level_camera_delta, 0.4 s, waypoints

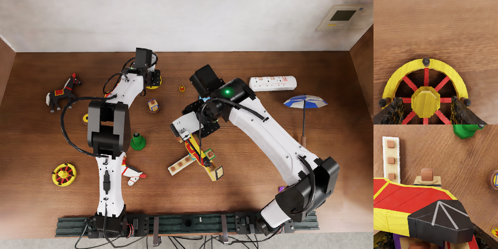R 21 656 271, -40 91 2, -53 -25 81, 47. L -143 820 575, 5 82 57, 100 0 -9, 41. Camera 860, 1 92 39, 100 -1 0

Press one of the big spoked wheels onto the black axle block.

R500500500500500500454 L498510506501500499499
